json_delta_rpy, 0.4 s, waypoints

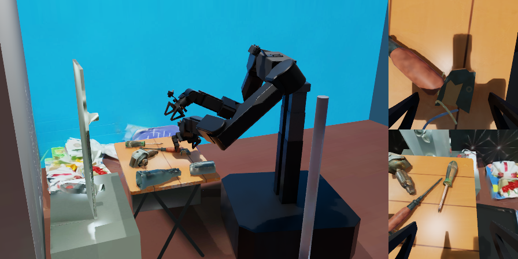R 484 -270 148, 74 22 -64, 28 -96 0, 99. L 418 -84 31, 12 -34 -93, -95 -31 -1, 92. Camera 591 1778 817, -11 -93 -34, -99 12 0

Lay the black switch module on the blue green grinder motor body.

{"right": {"position": {"x": 0.5, "y": 0.7, "z": 0.6}, "rotation": {"roll": 0.0, "pitch": 0.1, "yaw": -0.1}}, "left": {"position": {"x": -2.9, "y": 2.9, "z": -16.0}, "rotation": {"roll": 0.7, "pitch": 0.8, "yaw": 0.4}, "grip": 0.93}}
